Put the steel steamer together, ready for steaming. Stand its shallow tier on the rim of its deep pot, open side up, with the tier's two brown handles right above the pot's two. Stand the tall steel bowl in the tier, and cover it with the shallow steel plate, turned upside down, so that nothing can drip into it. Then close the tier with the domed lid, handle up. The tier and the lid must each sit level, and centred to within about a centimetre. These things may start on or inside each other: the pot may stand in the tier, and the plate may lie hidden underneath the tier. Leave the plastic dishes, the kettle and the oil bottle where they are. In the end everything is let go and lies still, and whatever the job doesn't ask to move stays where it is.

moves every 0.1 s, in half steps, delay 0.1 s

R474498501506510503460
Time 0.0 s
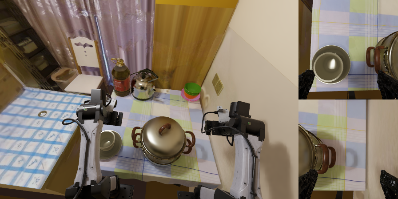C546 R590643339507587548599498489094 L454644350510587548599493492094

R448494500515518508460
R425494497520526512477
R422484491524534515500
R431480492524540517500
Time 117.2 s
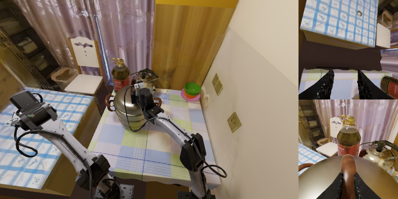C546 R480632404459513590591504540014 L384627335446573542499449586037

R501410506524502519490
R501414506529502523490
R500418504529502523490
R502420504531502524490
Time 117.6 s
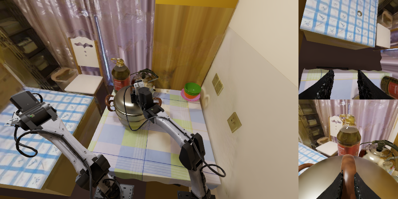C546 R479632404460514590591504540014 L384627335446573542499449586037

R500428504531500523490
R500434504529500523490
R498438500527500521490
R498442500524498519490
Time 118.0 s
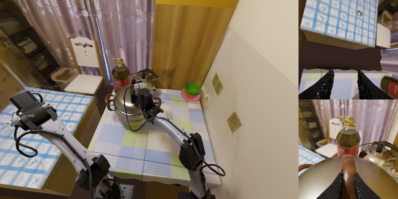C546 R479632405460511591592504539014 L384627335446573542499449586037

R498452500520498516490
R498462500516498512490
R496470497511498509490
R498476496509498505490
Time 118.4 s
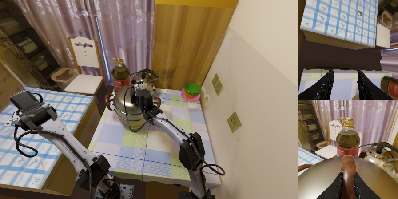C546 R479633405461508591592505539014 L384627335446573542499449586037

R500482496506498503490
R500482496506498503490
R500488496504498502490
R500494496502498502490
R502500498500498500490
R500502496498498498490
R500502496
R500502496
hold
R500502496
R500502496
R498502496
R500502496
R500502496
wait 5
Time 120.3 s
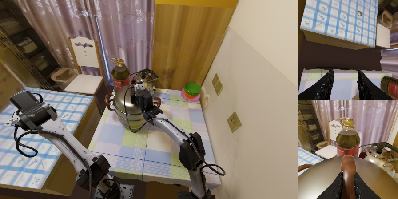C546 R479633405460508591592505539014 L384627335446573542499449586037

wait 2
R500502498500498498539
R500502498500500498539
R500500498500498500528
R500486498
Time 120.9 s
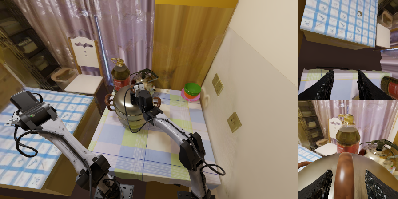C546 R480636405461512591592504539051 L384627335446573542499449586037

R500480500506500503500
R498476498507498505500
R505464475507498505500
R515452454507498505500
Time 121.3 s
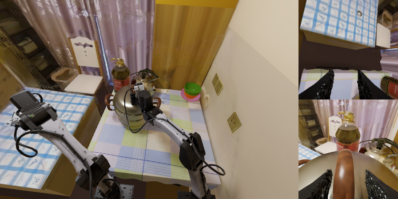C546 R480637404461513591592504539051 L384627335446573542499449586037

R528440432507498505500
R535422419509498507500
R528426434511500509500
R533436440505502505540
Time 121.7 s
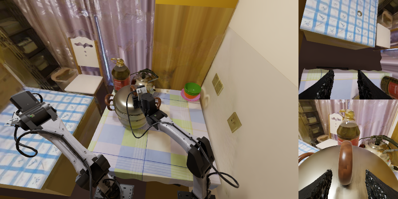C546 R484634395459515590591503541051 L384627335446573542499449586037

R540454443498502500540
R551468436490504497523
R538470451492504499500
R540470449492504499500
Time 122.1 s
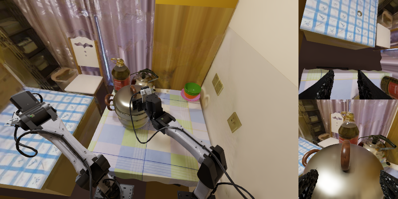C546 R490628385459519589591502541093 L384627335446573542499449586037

R544478446490504497500
R553484437485504494500
R542480451490506497500
R539474455492506499500
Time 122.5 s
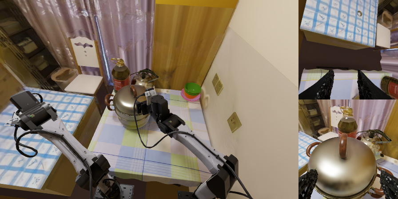C546 R497626376460526588591501542093 L384627335446573542499449586037

R534480462494506499500
R532482466494506499500
R531476470496506500500
R527472475498506502500
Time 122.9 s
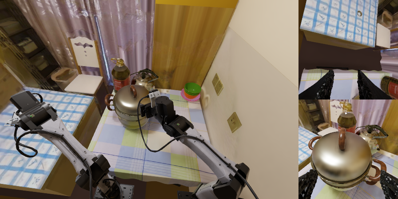C546 R502624369460532586591501542093 L384627335446573542499449586037

R522472481500506502500
R518470486502506504500
R517464488503506506500
R515460490505506505500
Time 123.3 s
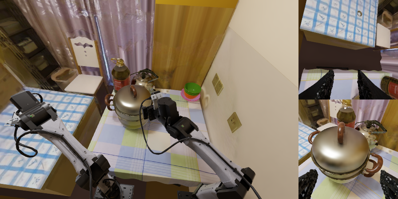C546 R505625365462537585591500542093 L384627335446573542499449586037

R511458495507506507500
R508454499509506509500
R506450501511506511500
R504448502511506511500
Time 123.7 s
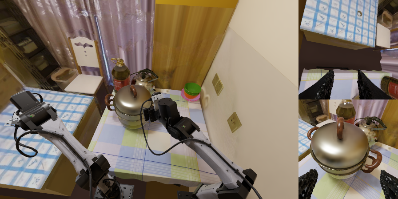C546 R506626364462540584591499542093 L384627335446573542499449586037

R505452505513506510500
R503456510513504509500
R503456510513504509500
R503456510513504509500
R501456508513504509500
R501456508513504509500
R501456508513504509500
R503456510513504509500
R503456510513504509500
R503456508513504509500
R501456508513504509500
R501458508513504509500
R501456508513504509500
R501456508513504509500
R503456508513504509500
R503458510513504509500
R500500500500500500500
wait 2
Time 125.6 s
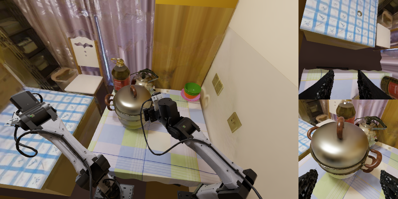C546 R506627364462540583591499542093 L384627335446573542499449586037

hold
R500496502
R500498500
R500500500500500500500
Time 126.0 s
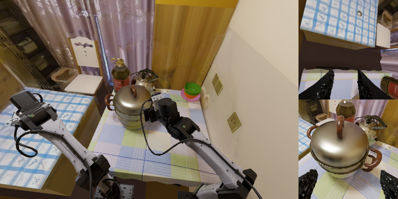C546 R506627364463541583591499542094 L384627335446573542499449586037

hold
hold
hold
hold
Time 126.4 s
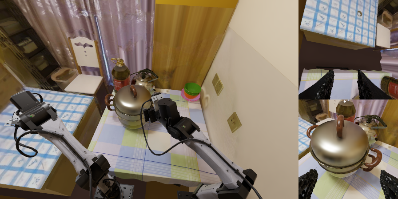C546 R506627364463541583591498542094 L384627335446573542499449586037

hold
hold
hold
hold
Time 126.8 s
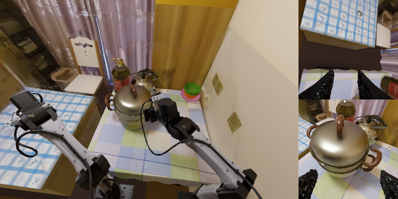C546 R506627364463541583591498542094 L384627335446573542499449586037

hold
hold
hold
hold
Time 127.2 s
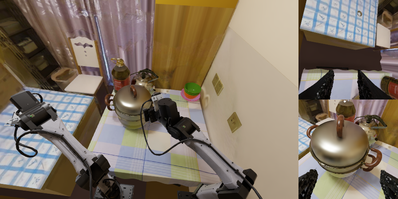C546 R506627364463541583591498542094 L384627335446573542499449586037

done
